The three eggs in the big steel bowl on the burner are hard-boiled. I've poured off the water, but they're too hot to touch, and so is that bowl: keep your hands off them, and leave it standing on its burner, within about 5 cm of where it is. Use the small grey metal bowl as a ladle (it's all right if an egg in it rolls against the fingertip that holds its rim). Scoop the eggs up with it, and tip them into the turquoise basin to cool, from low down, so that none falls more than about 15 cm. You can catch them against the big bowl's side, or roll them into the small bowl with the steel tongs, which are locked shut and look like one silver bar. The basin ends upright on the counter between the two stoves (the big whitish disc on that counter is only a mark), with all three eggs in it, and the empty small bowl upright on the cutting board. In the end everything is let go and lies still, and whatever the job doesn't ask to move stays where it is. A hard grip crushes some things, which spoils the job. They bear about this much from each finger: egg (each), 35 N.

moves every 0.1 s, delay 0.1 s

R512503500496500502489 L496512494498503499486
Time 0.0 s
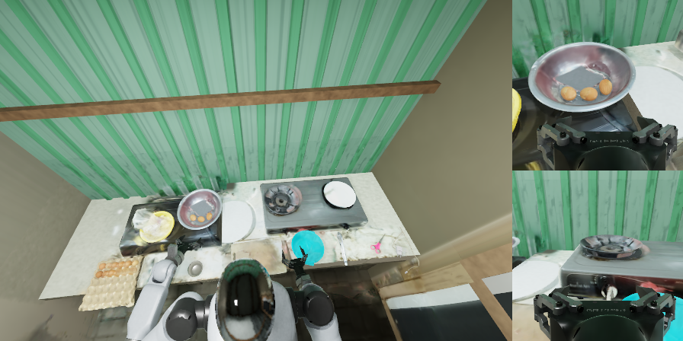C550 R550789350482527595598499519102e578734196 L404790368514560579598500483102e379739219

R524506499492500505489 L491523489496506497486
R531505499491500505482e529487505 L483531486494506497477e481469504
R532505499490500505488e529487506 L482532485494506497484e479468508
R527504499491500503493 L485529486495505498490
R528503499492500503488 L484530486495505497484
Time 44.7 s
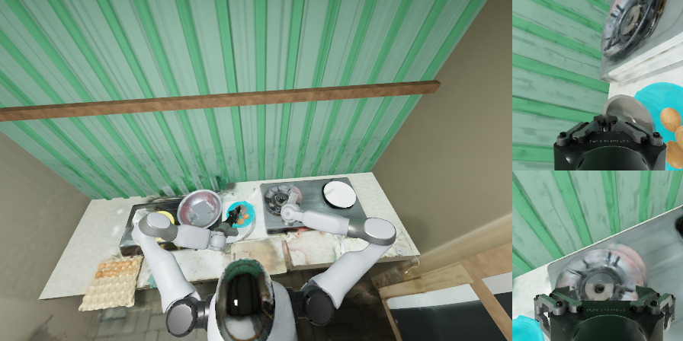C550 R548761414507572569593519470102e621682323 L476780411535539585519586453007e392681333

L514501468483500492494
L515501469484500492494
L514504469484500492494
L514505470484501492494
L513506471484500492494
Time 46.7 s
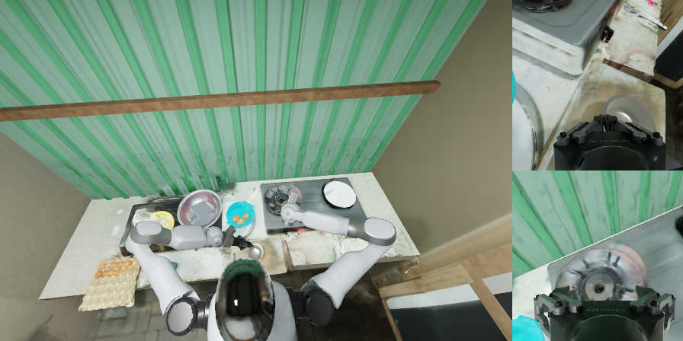C550 R548761414507572569593519470102e621682323 L496811357568573506538472412007e384691328

L500512503494499497494
L500510504497499498494
L501509503498500499494e510501508
L502507502e511498509
L499507503499500500494
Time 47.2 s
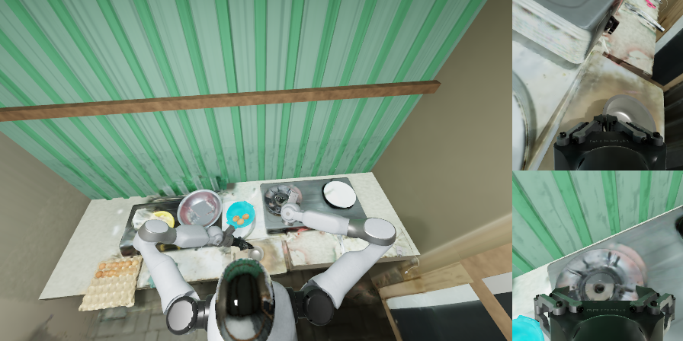C550 R548761414507572569593519470102e621682323 L497817357571570500537462415007e387696332

L498506503498499499494
L499507501
L500506501499500499494e510498507
L501503501e510495507
L498501503
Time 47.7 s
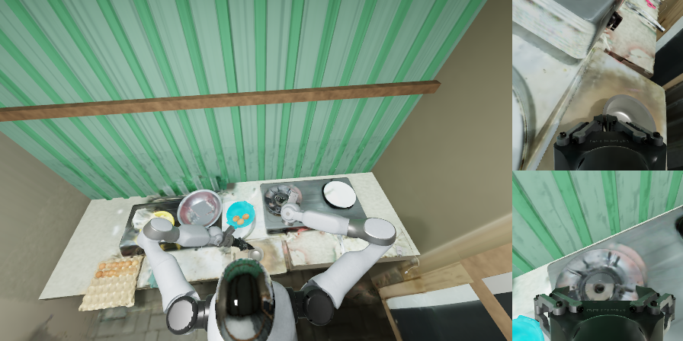C550 R548761414507572569593519470102e621682323 L496821357572569498537459417007e390697334

L499499503
hold
L500499502
L500499502
hold
hold
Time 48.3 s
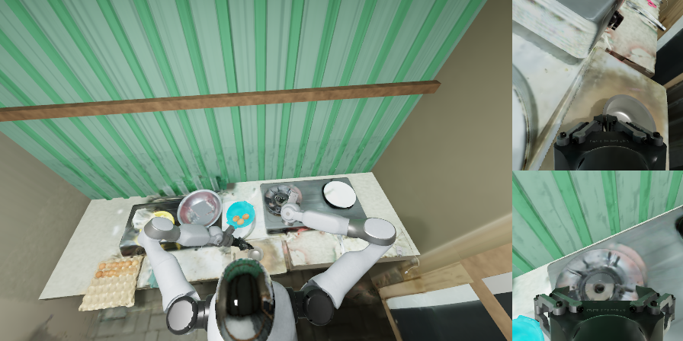C550 R548761414507572569593519470102e621682323 L496821357572569498537459416007e391696335

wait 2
L500499500500500500518
L500499500500500501518
L491489500500500501514
L483478499
L478466500500500500540e482471482
L479459499500500500540e480468477
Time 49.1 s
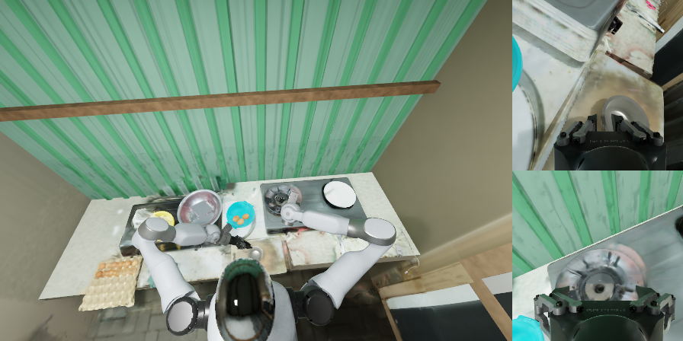C550 R548761414507572569593519470102e621682323 L491814358572570498537460416029e387691331

L483454499500500500540
L486452498500500500540
L494471498500500500536
L499492498500500500523
L499502496499500500509
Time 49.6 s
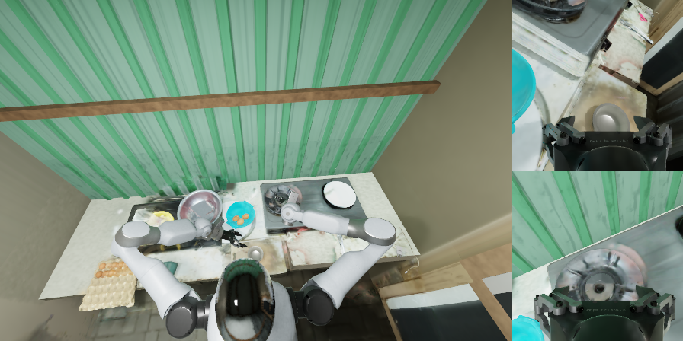C550 R548761414507572569593519470102e621682323 L485795359572569499537460416097e379678321

L499502498
L499502498
L499501498
hold
hold
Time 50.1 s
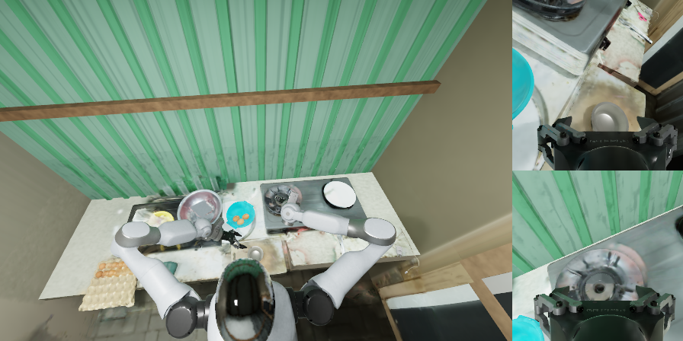C550 R548761414507572569593519470102e621682323 L485795358572569499537459417102e379678321

hold
hold
hold
hold
hold
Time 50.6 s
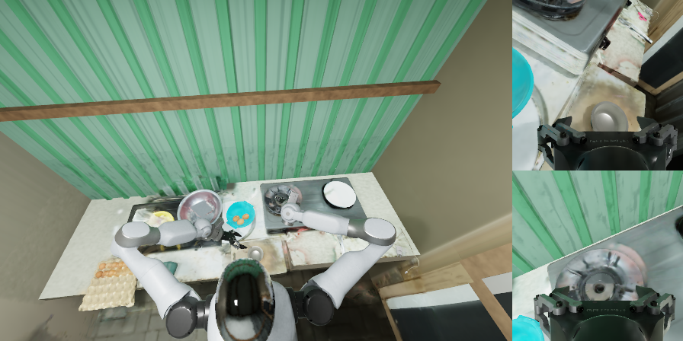C550 R548761414507572569593519470102e621682323 L484795358572569499537459417102e379678320

hold
hold
hold
hold
hold
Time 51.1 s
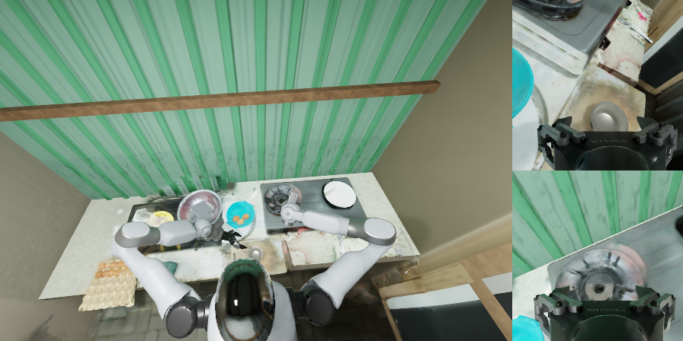C550 R548761414507572569593519470102e621682323 L484795358572569499537459417102e379678320

done
